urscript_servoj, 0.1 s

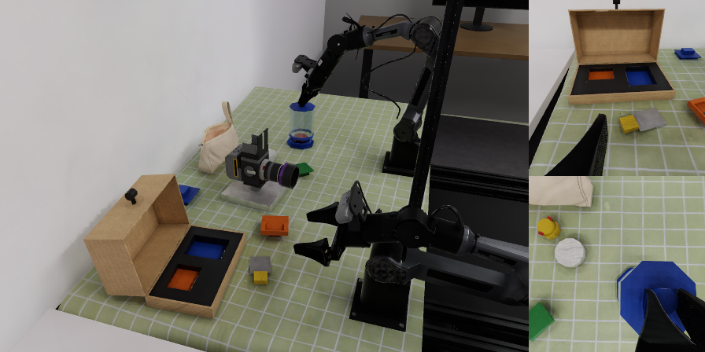R joints -12 82 -56 6 41 -15, 338 -356 159, 48 0 -88, -2 -100 -1, 22. L joints -2 -1 0 3 24 -4, 161 302 146, 97 -1 -23, 0 -100 4, 100. Camera 0 1059 745, 27 -81 -52, -95 -32 0
servoj([-0.2058, 1.4359, -0.9715, 0.1022, 0.7216, -0.2658]) # right
rq_move(199) # right
servoj([-0.0393, -0.0258, -0.0075, 0.0526, 0.4205, -0.0785]) # left
rq_move(0) # left

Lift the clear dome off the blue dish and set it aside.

servoj([-0.2609, 1.3929, -1.0278, 0.0809, 0.7930, -0.2550]) # right
rq_move(255) # right
